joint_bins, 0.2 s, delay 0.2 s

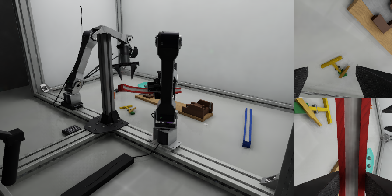R joints 30 83 23 30 -26 -97, 263 -45 126, 43 78 -46, 34 33 88, 28. L joints -3 118 97 -86 23 -34, 321 208 136, -31 -37 -88, 59 -80 13, 62. Camera -594 -693 500, 72 59 -36, 63 -78 0

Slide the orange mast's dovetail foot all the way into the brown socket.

128 128 128 128 128 128 0 144 134 130 125 125 128 181
